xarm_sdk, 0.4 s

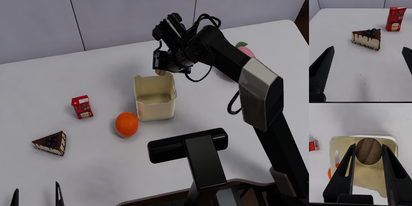R 398 -34 158, 46 25 -85, -8 -94 -33, 30. L 124 333 108, 100 1 -5, 1 -100 0, 94. Camera -153 92 877, 52 -10 -85, -19 -98 0
right.set_servo_cartesian([397.9, -34.4, 158.3, -158.9, -24.6, -14.1])
right.set_gripper_position(277)
left.set_servo_cartesian([123.8, 333.3, 108.2, -174.3, -87.4, -5.1])
left.set_gripper_position(850)

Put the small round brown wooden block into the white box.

right.set_servo_cartesian([385.6, -12.3, 147.4, -158.4, -22.8, -9.6])
right.set_gripper_position(175)
